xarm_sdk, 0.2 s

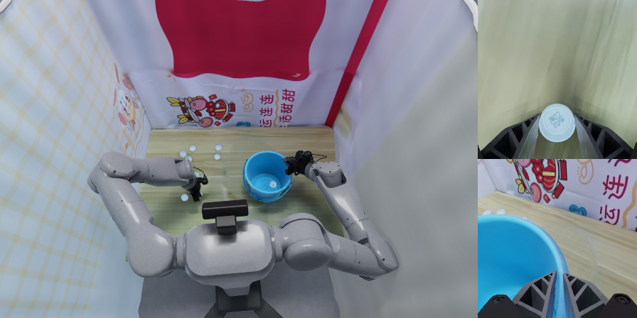R 429 -257 175, 67 51 -54, 53 -84 -12, 4. L 361 152 17, 3 -14 -99, -98 -22 0, 31. Camera -157 -27 1248, 49 -2 -87, -8 -100 -2
right.set_servo_cartesian([429.4, -256.9, 175.1, -167.3, -56.5, 21.8])
right.set_gripper_position(43)
left.set_servo_cartesian([360.9, 152.2, 17.5, 179.8, -8.3, -77.4])
left.set_gripper_position(337)

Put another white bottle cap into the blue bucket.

right.set_servo_cartesian([429.3, -256.8, 174.8, -167.3, -56.6, 21.8])
right.set_gripper_position(0)
left.set_servo_cartesian([362.2, 151.7, 16.7, 179.9, -8.3, -77.4])
left.set_gripper_position(233)
